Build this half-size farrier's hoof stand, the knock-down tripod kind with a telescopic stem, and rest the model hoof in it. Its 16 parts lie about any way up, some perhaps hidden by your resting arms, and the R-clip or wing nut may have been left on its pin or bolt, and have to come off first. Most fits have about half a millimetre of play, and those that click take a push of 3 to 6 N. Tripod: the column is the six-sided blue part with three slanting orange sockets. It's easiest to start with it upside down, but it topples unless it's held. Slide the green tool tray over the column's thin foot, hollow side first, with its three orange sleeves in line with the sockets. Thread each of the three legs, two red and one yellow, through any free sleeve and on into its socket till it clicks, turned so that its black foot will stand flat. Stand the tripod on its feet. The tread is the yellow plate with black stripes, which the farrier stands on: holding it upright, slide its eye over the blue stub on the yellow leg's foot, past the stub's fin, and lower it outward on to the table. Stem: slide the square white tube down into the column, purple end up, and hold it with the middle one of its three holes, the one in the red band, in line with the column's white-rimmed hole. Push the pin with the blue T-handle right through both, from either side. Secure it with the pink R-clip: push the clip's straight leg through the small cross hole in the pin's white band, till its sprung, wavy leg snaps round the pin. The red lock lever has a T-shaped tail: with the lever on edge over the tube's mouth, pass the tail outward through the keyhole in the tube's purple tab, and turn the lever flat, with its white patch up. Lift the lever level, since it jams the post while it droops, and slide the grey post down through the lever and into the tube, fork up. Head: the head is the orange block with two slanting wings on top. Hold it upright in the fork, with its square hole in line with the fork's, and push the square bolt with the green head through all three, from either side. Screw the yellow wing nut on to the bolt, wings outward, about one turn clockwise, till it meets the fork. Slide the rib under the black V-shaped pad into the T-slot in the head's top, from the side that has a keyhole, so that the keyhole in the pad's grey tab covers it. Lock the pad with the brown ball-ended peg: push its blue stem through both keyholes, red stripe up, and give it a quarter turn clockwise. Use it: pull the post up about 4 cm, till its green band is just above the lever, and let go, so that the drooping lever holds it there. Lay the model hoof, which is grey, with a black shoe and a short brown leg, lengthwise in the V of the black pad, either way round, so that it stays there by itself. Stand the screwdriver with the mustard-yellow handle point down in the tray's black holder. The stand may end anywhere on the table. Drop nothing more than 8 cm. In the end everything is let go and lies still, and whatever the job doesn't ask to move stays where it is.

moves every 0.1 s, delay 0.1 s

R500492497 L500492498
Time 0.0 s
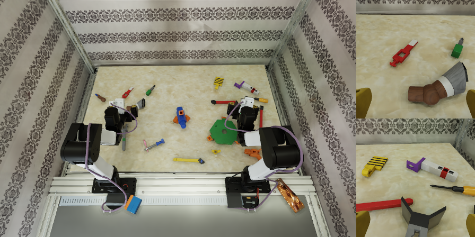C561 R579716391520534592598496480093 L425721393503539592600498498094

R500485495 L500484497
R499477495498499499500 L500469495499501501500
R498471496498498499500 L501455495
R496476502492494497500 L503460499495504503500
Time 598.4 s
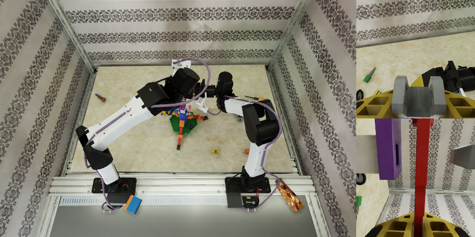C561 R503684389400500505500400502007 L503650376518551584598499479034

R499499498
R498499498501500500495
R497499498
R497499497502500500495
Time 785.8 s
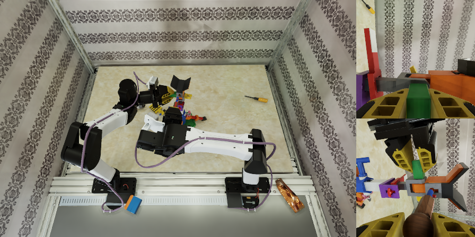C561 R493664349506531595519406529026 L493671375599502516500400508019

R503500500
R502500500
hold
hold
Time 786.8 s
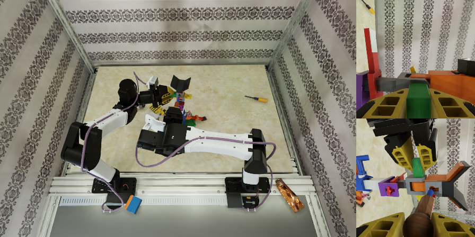C561 R494664350507531595519406529026 L493671375599502516500400508019

hold
hold
R499502500
R499502500
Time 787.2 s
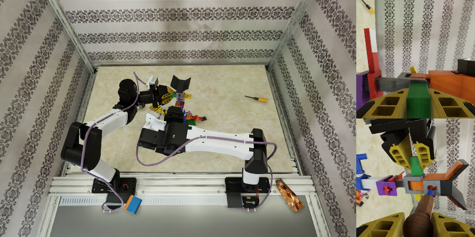C561 R494664350508531595518406529026 L493671375599502516500400507019

R499502500
hold
hold
hold
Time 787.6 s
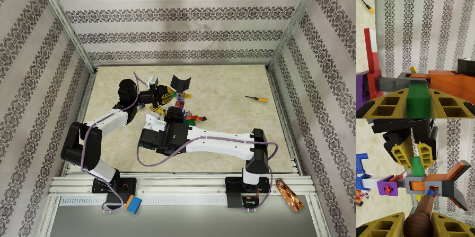C561 R494664350507531595517406529026 L493671375599502516500400507019

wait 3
R500500498501500499490
R499499497500500498490
R498499495500500496490
R498499493500500494490
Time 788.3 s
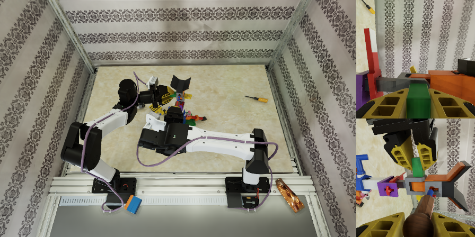C561 R494664350507531595518406529026 L493671375599502516500400507019

R497499493500500494490
R495503493500500493490
R494506493500500492490
R494507495500500493490
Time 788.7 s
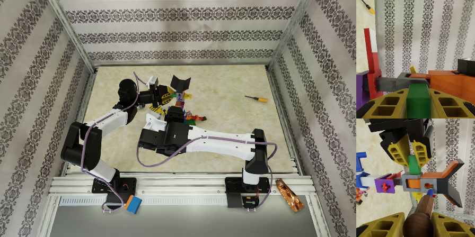C561 R495662349507531595517406530026 L493671375599502516500400507019

R495505496500500494490
R496504497501500495490
R495504497501500496490
R494505497501500496490
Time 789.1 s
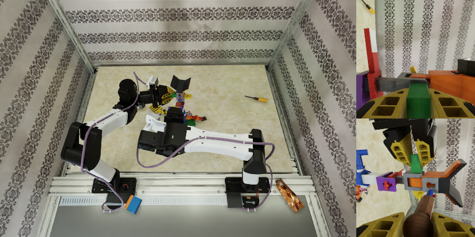C561 R495663348508532595515406530026 L493671375599502516500400507019

R495505497501500496490
R495504498501500497490
R498502499
hold
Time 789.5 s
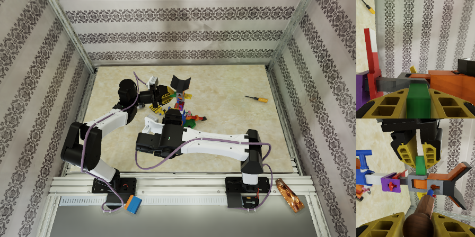C561 R493664348509532594512406531026 L493671375599502516500400507019

R501497501
R500497501
R500498500
hold
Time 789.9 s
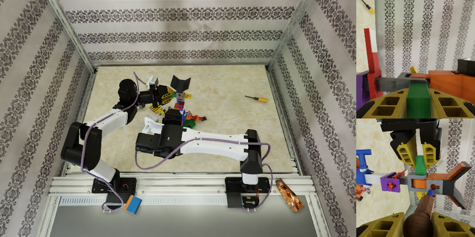C561 R493664348509531595512405530026 L493671375599502516500400507019

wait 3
R500500501
hold
R501500503
R501500505
R501501506
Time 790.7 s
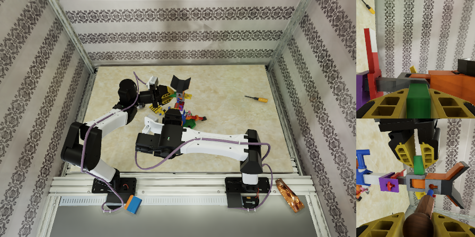C561 R493664348509531595512405529026 L493671375599502516500400507019

R502501506
R501501505
R503501504
R503500504
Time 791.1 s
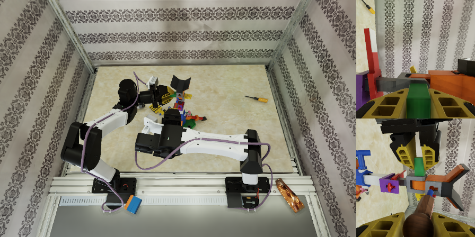C561 R493664348508530595510405530026 L493671375599502516500400507019

R504500504
R504500504
R504500504
R503497502
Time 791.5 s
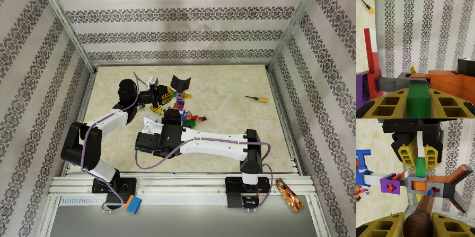C561 R493665349509530595509405530026 L493671375599502516500400507019

R502495500
R502496499
R501498499
hold
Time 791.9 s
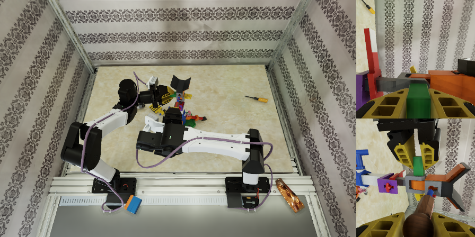C561 R494664349509530595511405529026 L493671375599502516500400507019

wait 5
R499501500
R500501501
R500502502
R500502502
R500502504
R501502505
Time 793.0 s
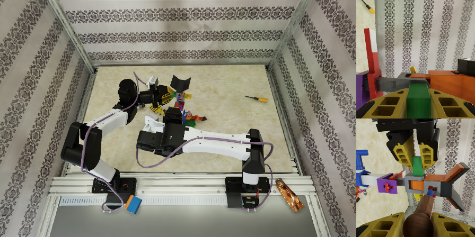C561 R494664349509530595511405529026 L493671375599502516500400507019

R501501506
R502500506
R502499505
R502499505
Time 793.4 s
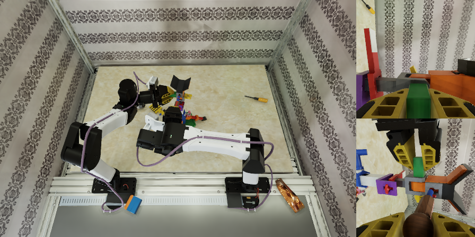C561 R494665351509530595510405529026 L493671375599502516500400507019

R501499505
R501500505
R500500504
R500500504499500501490
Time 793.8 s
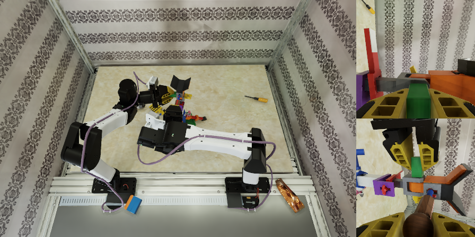C561 R494664352509530595510405529026 L493671375599502516500400507019

R500500503
R500500502
hold
hold
